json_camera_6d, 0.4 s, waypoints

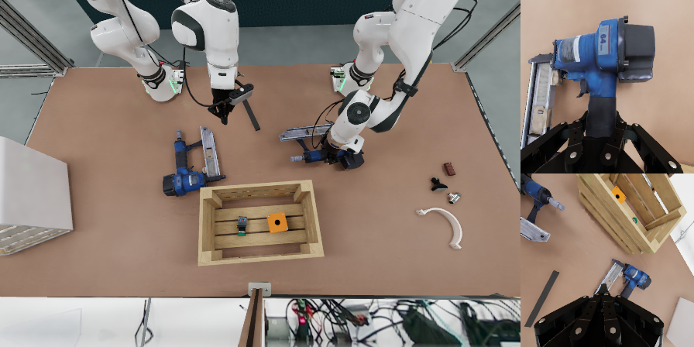R -133 -196 760, -11 58 81, -63 59 -51, 1. L 301 -83 956, 1 29 96, 26 92 -29, 55. Camera 937, -2 -34 -94
{"right": {"position": [-0.133, -0.196, 0.760], "rotation": [0.770, 0.565, -0.296, -0.628, 0.588, -0.510], "gripper": 0.001}, "left": {"position": [0.301, -0.083, 0.956], "rotation": [0.966, -0.250, 0.065, 0.258, 0.923, -0.285], "gripper": 0.055}}

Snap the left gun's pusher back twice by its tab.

{"right": {"position": [-0.008, -0.213, 0.824], "rotation": [0.920, 0.327, -0.218, -0.388, 0.677, -0.625], "gripper": 0.000}, "left": {"position": [0.276, -0.065, 0.977], "rotation": [0.960, -0.259, -0.105, 0.221, 0.932, -0.286], "gripper": 0.014}}
